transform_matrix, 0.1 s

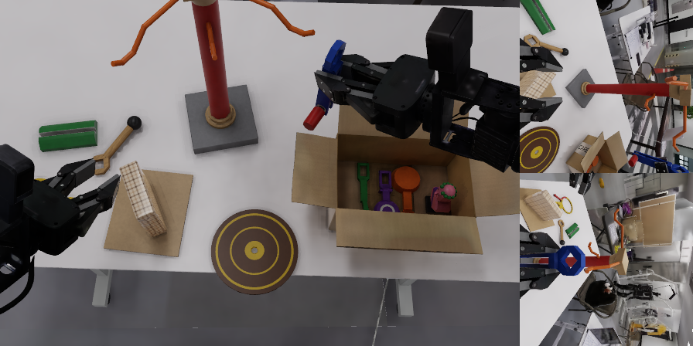R 518 -26 324, 45 84 -31, 88 -48 -1, 19. L 391 278 220, 77 -39 -50, -45 -89 0, 37. Camera 137 33 861, 40 4 -91, 9 -100 0
right matrix: 0.155 0.878 0.453 0.518 0.265 -0.478 0.837 -0.026 0.952 -0.010 -0.307 0.324; gripper: 0.019
left matrix: 0.447 -0.449 0.774 0.391 -0.229 -0.893 -0.387 0.278 0.865 -0.004 -0.502 0.220; gripper: 0.037

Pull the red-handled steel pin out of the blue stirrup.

right matrix: 0.139 0.894 0.425 0.527 0.265 -0.447 0.854 -0.031 0.954 -0.006 -0.299 0.325; gripper: 0.000
left matrix: 0.448 -0.449 0.773 0.391 -0.228 -0.894 -0.387 0.278 0.865 -0.003 -0.502 0.221; gripper: 0.036
